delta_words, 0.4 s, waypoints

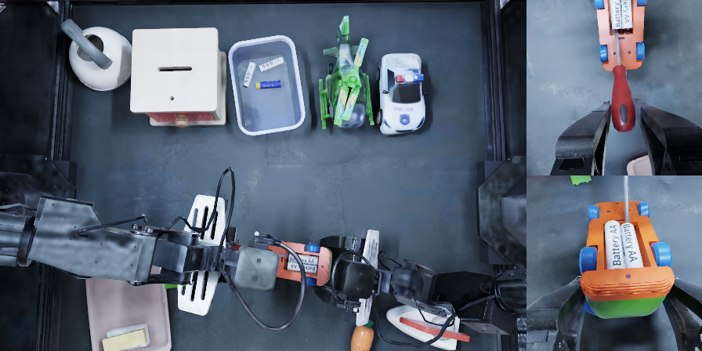R 61 702 -81, -82 56 15, 18 0 98, 60. L -71 607 -53, 33 94 -6, -15 -1 -99, 23. Camera 749, -4 99 11, 100 4 0

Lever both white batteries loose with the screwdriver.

R right 0 tipaway 0 close 41 L left 6 down 11 tipnear 1 tipright 3 close 23
